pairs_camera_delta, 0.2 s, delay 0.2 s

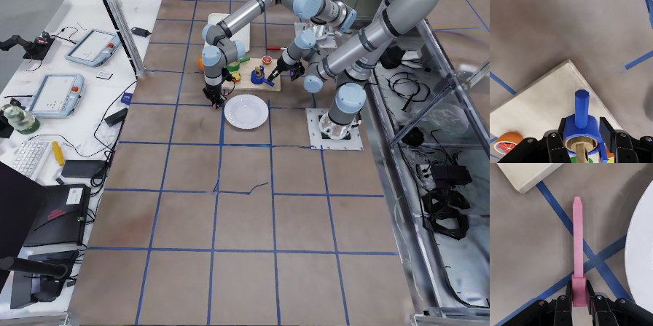R -149 -296 1273, -3 48 88, 81 53 -26, 16. L 141 -447 1296, -38 21 90, -58 70 -41, 41. Camera 1000, 3 -48 -88

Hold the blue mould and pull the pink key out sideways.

R: position x=-3 y=+5 z=+7 rotation rx=-0.2 ry=-0.1 rz=+0.0 grip=+14 | L: position x=+0 y=+0 z=-1 grip=+1
